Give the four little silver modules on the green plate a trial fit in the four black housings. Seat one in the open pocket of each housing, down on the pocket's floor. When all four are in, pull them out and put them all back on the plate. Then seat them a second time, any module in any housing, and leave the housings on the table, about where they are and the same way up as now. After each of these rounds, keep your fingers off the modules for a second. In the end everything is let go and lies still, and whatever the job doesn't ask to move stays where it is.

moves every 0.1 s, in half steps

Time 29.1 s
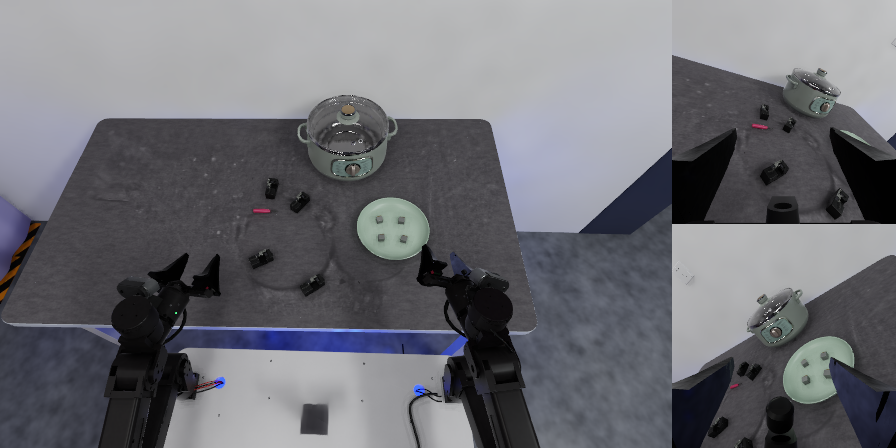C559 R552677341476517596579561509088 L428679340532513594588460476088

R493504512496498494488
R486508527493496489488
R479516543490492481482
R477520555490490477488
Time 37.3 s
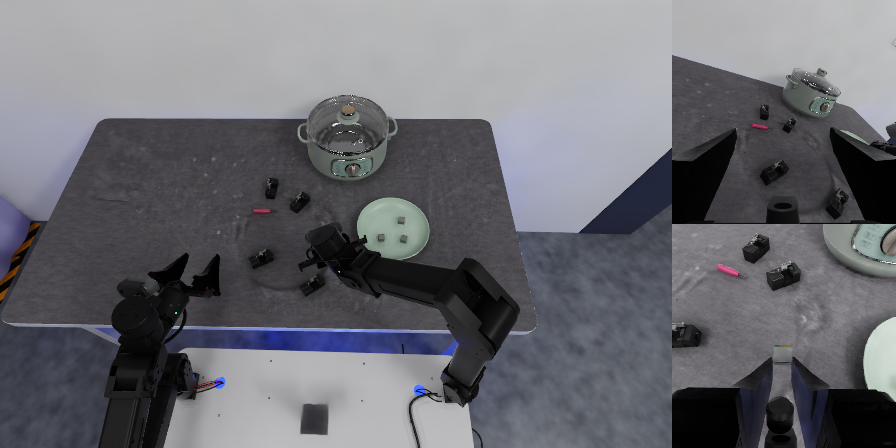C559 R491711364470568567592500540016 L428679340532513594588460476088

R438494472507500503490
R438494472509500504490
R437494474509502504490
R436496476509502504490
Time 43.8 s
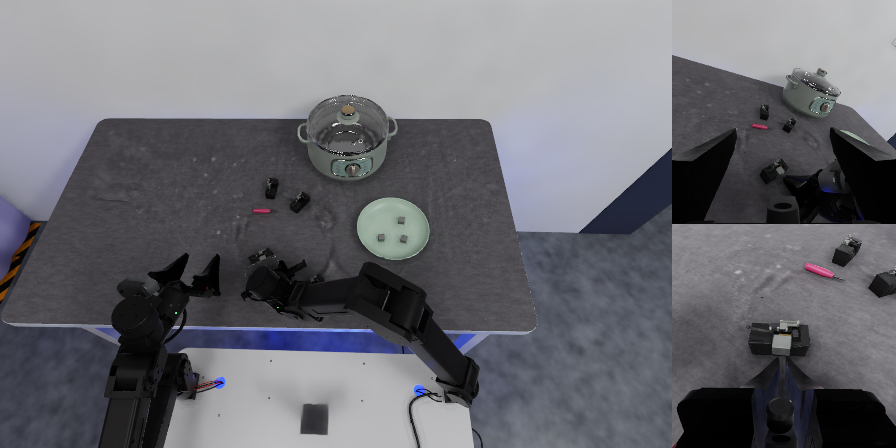C559 R453726355461558572587498549003 L428679340532513594588460476088

R500494500
R500494500
R500494500
R500496500
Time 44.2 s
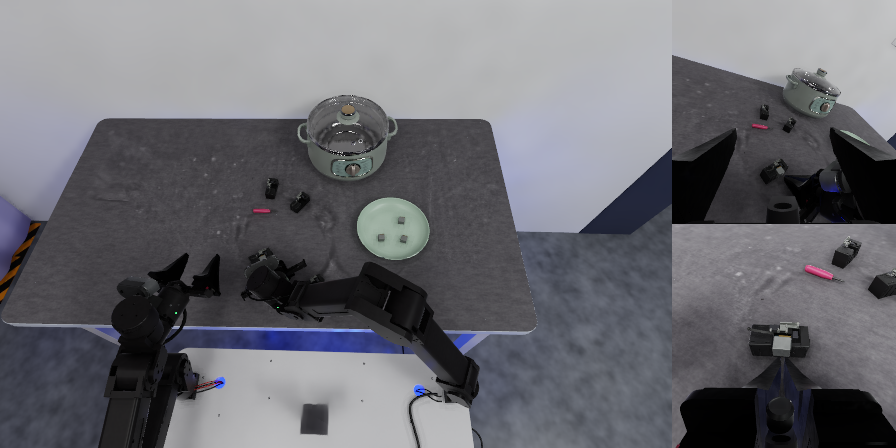C559 R453725355461557572587499549002 L428679340532513594588460476088

R499504502
R499510502
R498514506
R497518507
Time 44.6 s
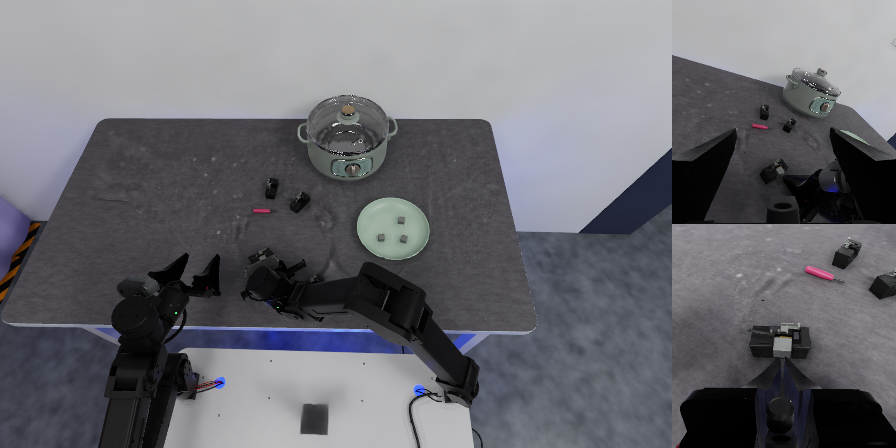C559 R452725355460556572587499549002 L428679340532513594588460476088

R496512511
R493506512
R495504507
R497508501
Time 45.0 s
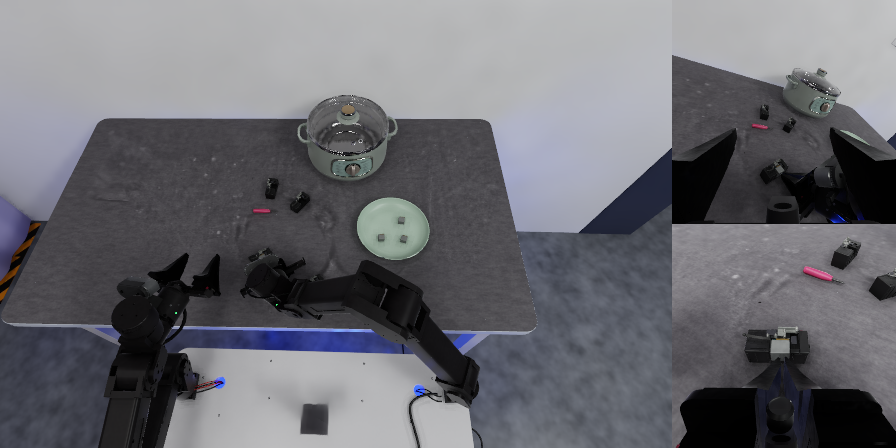C559 R452726357461556573588499548002 L428679340532513594588460476088

R498506499
R496506499
R498506499
R498506499
R498506499
R500504500
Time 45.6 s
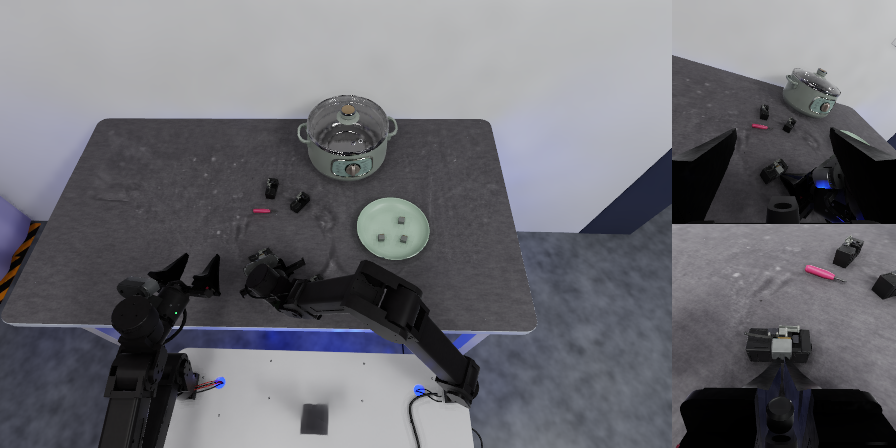C559 R451727357460557572587499549002 L428679340532513594588460476088

hold
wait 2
R505496491
R509490482
R523478466500506500500
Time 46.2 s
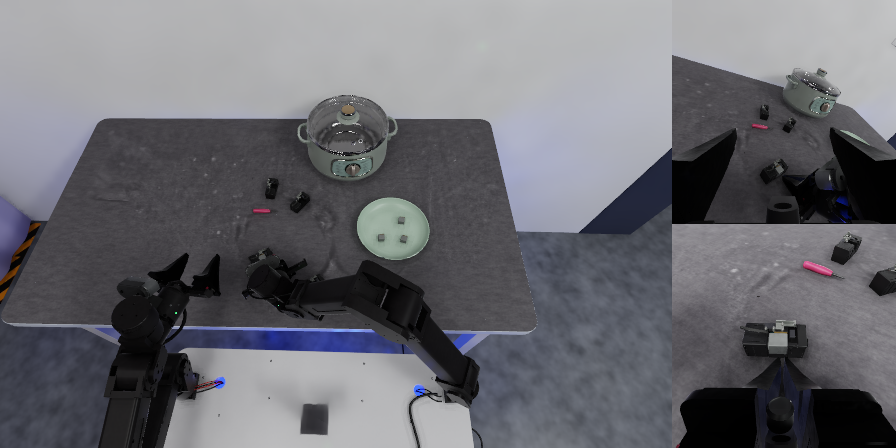C559 R453727356461558572588499548002 L428679340532513594588460476088

R534466460499510502500
R548462463497514501506
R560464471497514501506
R571466486498516499510
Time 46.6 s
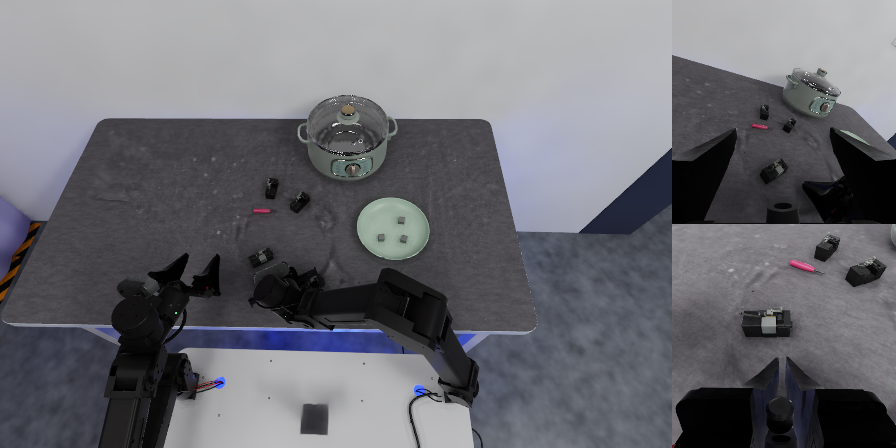C559 R462720349465559573590499544007 L428679340532513594588460476088

R574470491498516499507
R575472500497516501510
R577474506497516501507
R575476511498514499511
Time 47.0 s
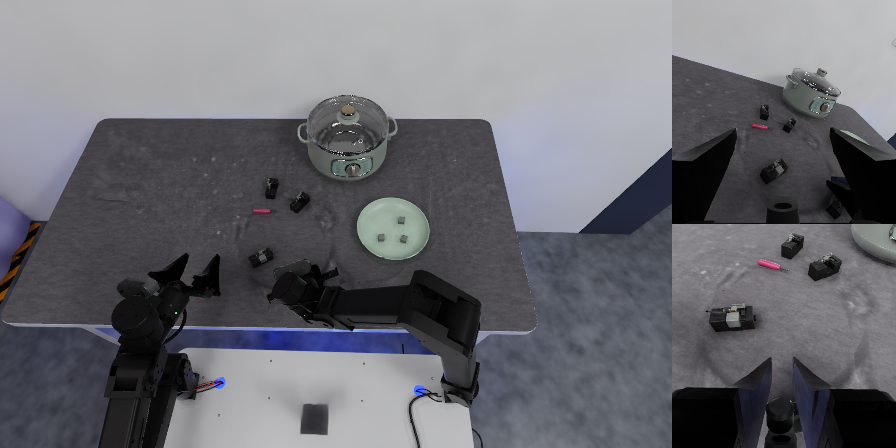C559 R475716348471561574593500536019 L428679340532513594588460476088

R574478513498514499508
R575482517498514499511
R574482519497514501507
R571484521496512500500
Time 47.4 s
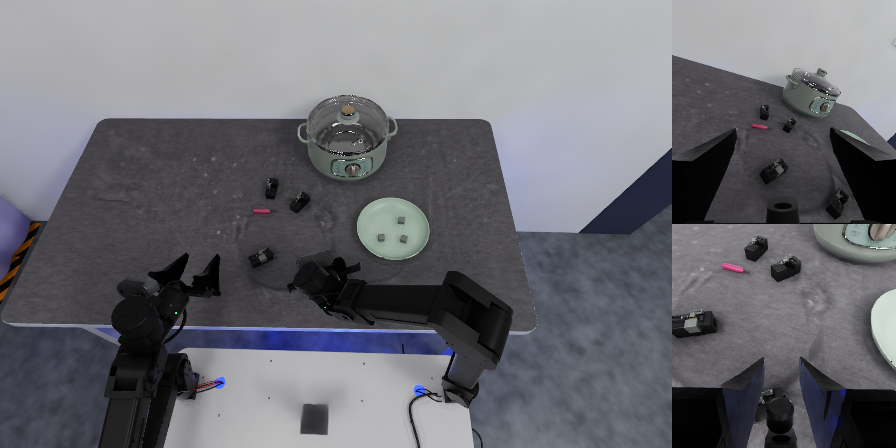C559 R489712352478562575596500528031 L428679340532513594588460476088

R569486522496512500500
R569490522496512499500
R570490524496510499500
R569492526496510499500
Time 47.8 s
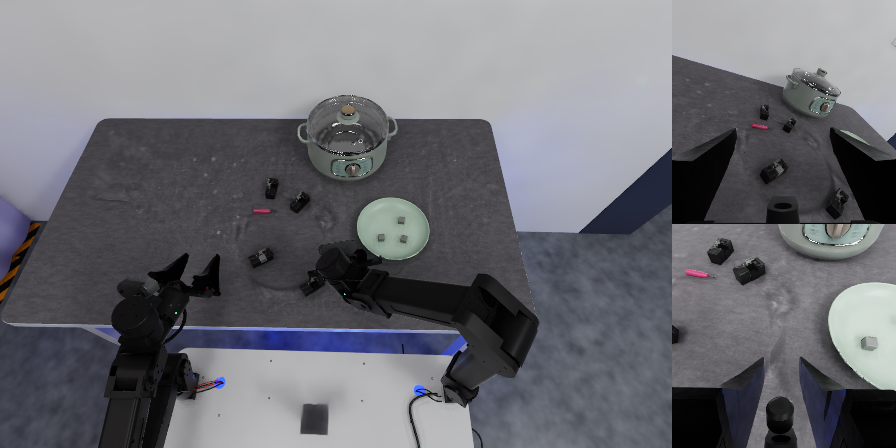C559 R502710357484564575598501519031 L428679340532513594588460476088

R569492528498510499500
R567496527496510499500
R565494531497510501500
R563498532497510501500
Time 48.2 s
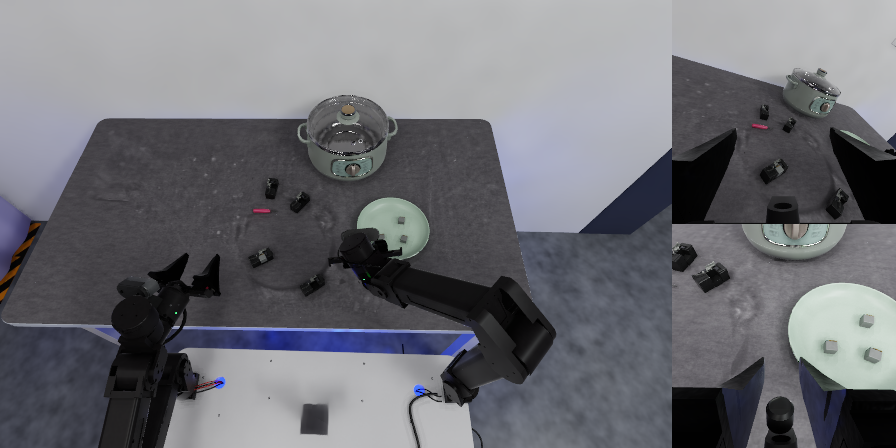C559 R515710363491566575599501512031 L428679340532513594588460476088

R563498532498510499500
R559500535498510499500
R561500538498510499500
R558504539497510501500
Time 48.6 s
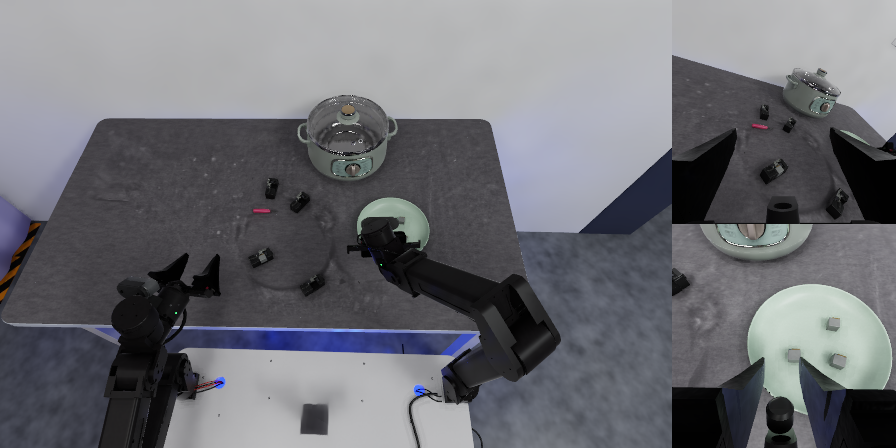C559 R528711370497568573600500504031 L428679340532513594588460476088

R557506541497510501500
R552510543499510502500
R551514547500508500500
R544518547500508500500
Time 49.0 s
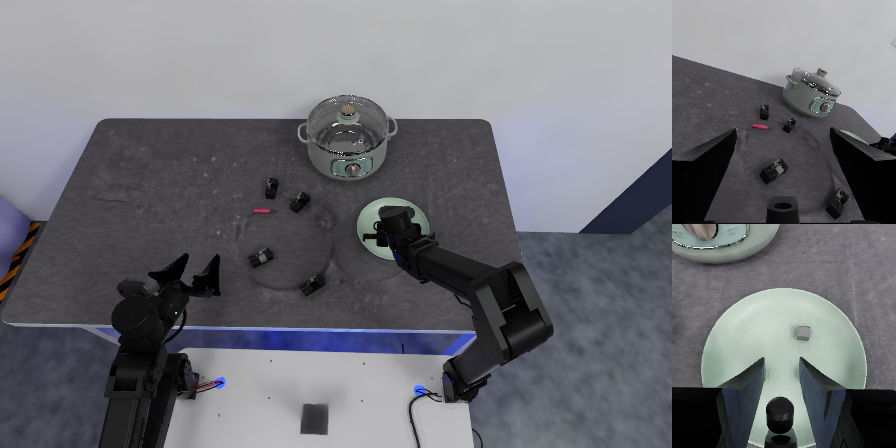C559 R538715378503570571600500496031 L428679340532513594588460476088

R539520545500508500500
R521512529
R514512525502504501500
R510514525502504501500
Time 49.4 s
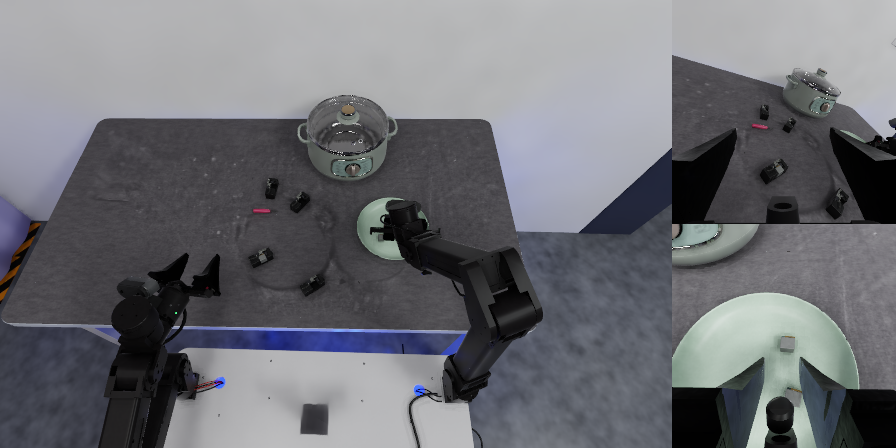C559 R543720383506571570600500492031 L428679340532513594588460476088

R509512521
R506510517502504501500
R502510518
R501508513502504501500
